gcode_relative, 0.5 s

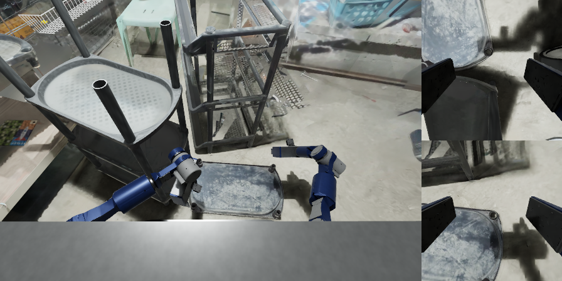R 614 -346 228, 53 2 -85, 3 -100 0, 86. L 406 77 228, -2 -5 -100, -95 30 1, 86. Base. Camera 117 -1 1036, 57 -1 -82, 0 -100 1

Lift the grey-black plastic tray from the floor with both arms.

T1 G91 G1 X0.0 Y-0.4 Z-35.1
T2 G91 G1 X0.1 Y-0.2 Z-35.2
